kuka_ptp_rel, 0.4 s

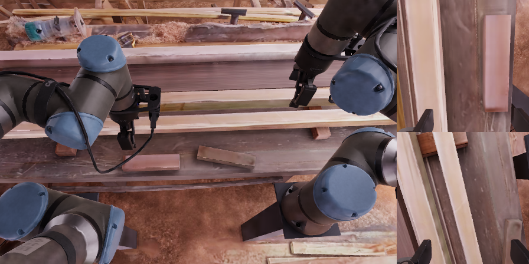R joints -49 -53 -130 -86 90 144, 266 -291 228, 0 0 -100, -97 23 1, 87. L joints -108 -63 -140 -66 92 74, 216 147 131, 0 0 -100, -100 3 0, 87. Camera -111 0 757, 45 -5 -89, -6 -100 3

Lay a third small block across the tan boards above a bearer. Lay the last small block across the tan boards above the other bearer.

R: GRIP(87.6)
L: PTP_REL {A1 -8.08, A2 -3.52, A3 -4.72, A4 8.03, A5 0.05, A6 -8.09}
L: GRIP(87.6)
